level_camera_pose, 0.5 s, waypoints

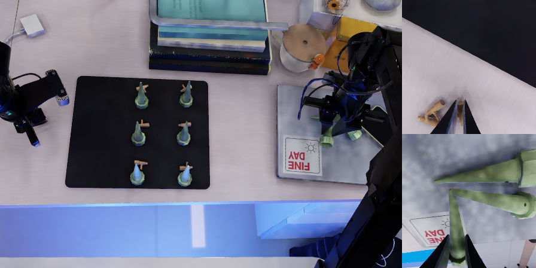R 364 780 341, -5 97 -24, 98 0 -18, 17. L -249 830 362, 30 94 16, 48 -1 -87, 7. Camera 849, 10 92 38, 99 -11 0
R591695335495597476598500482017 L438708341530594516548499413007

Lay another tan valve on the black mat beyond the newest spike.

R591685336499600493598500482002 L435703339528595515548500412000
